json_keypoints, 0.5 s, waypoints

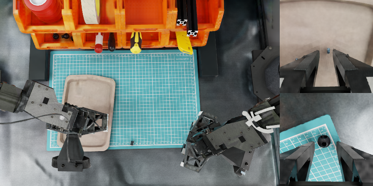R -176 -177 21, 0 1 -100, -92 40 1, 28. L -116 131 26, 0 1 -100, 6 100 1, 15. Camera -176 -5 800, 18 -4 -98, -3 -100 3
{"right": {"points": [-175.6, -178.1, 140.5, -154.2, -186.9, 20.4, -198.0, -167.8, 20.7]}, "left": {"points": [-115.6, 130.1, 146.4, -115.0, 148.5, 26.6, -117.0, 113.7, 26.3]}}

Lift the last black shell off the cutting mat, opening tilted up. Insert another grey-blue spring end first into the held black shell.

{"right": {"points": [-174.9, -181.7, 135.5, -152.5, -191.4, 15.6, -196.4, -172.8, 15.4]}, "left": {"points": [-117.8, 132.5, 141.8, -116.4, 152.8, 22.2, -118.5, 116.7, 21.5]}}
